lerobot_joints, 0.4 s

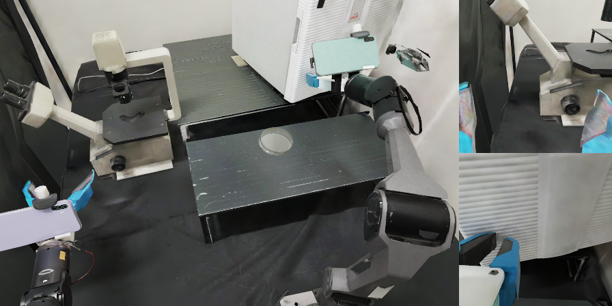R joints -26 83 -77 43 32 89, 487 -419 292, 90 -13 -42, -14 -99 1, 14. L joints 10 63 -19 9 -36 132, 424 283 201, 100 -3 -8, -3 -100 0, 109. Camera -115 31 776, 63 -20 -75, -31 -95 -1
{"right_j1.pos": -25.7, "right_j2.pos": 83.1, "right_j3.pos": -77.1, "right_j4.pos": 42.9, "right_j5.pos": 32.4, "right_j6.pos": 88.9, "right_grip.pos": 10, "left_j1.pos": 10.1, "left_j2.pos": 63.1, "left_j3.pos": -19.2, "left_j4.pos": 9.4, "left_j5.pos": -35.9, "left_j6.pos": 132.1, "left_grip.pos": 80}

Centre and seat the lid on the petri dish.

{"right_j1.pos": -19.1, "right_j2.pos": 71.6, "right_j3.pos": -63.6, "right_j4.pos": 35.4, "right_j5.pos": 26.8, "right_j6.pos": 98.6, "right_grip.pos": 65, "left_j1.pos": 11.5, "left_j2.pos": 63.0, "left_j3.pos": -19.6, "left_j4.pos": 9.7, "left_j5.pos": -37.3, "left_j6.pos": 131.6, "left_grip.pos": 80}
